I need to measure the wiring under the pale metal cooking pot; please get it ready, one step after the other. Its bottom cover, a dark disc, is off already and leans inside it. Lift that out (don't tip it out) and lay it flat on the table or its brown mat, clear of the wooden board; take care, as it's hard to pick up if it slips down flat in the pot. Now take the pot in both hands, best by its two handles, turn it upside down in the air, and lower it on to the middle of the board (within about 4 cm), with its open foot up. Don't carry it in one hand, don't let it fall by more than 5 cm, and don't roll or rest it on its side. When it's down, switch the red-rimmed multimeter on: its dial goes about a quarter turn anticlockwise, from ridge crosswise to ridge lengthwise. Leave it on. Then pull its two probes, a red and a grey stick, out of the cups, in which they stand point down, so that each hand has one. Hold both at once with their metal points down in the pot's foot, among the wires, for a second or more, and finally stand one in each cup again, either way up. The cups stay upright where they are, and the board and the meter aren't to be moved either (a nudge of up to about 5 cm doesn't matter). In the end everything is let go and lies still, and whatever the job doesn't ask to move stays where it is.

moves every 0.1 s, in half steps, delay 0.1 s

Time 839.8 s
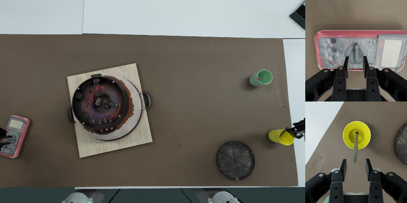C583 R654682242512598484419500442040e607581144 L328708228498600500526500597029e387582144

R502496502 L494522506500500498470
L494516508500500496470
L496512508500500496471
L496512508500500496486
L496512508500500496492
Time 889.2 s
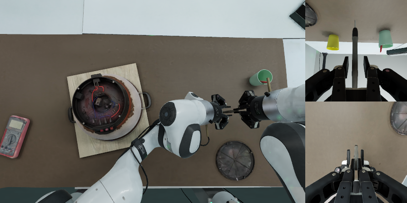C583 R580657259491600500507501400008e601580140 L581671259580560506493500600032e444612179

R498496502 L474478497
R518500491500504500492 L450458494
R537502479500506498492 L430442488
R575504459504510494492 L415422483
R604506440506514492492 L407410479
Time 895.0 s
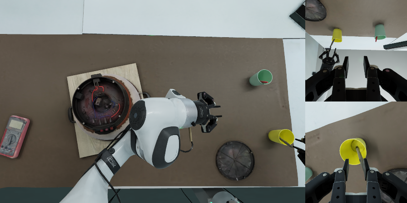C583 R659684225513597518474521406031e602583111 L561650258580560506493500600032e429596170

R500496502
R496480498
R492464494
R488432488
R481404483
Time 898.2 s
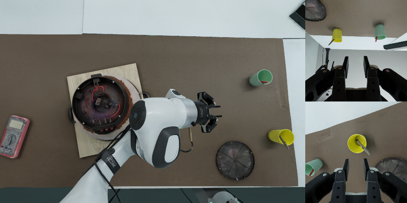C583 R658660223513597519474521406031e599586102 L561650258580560506493500600032e429596170

hold
hold
hold
hold
hold
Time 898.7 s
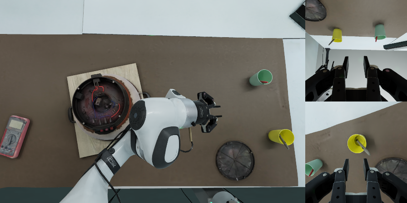C583 R658661223513597519474521406031e599586102 L561650258580560506493500600032e429596170

hold
hold
hold
hold
hold
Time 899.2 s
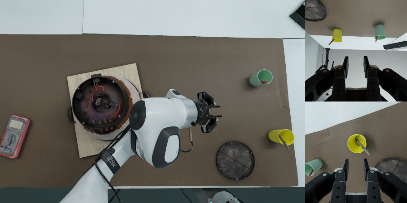C583 R658661223513597519474521406031e599586102 L561650258580560506493500600032e429596170

done
